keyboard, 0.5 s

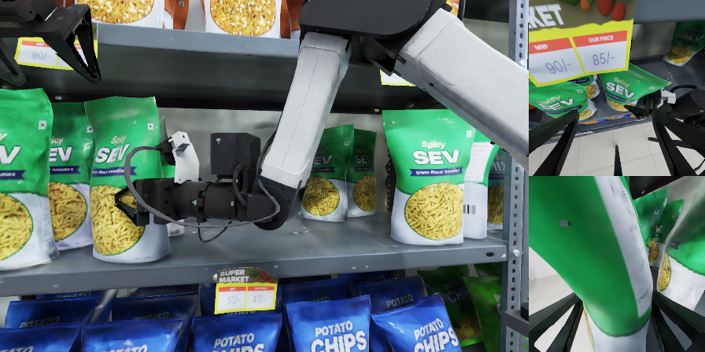R -212 47 420, -94 -1 33, 33 0 94, 82. L -265 -121 310, 2 54 84, 100 0 -2, 97. Camera 156, 0 3 100, 100 0 0

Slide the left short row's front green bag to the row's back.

R> d74 r4 w13 e9 x6
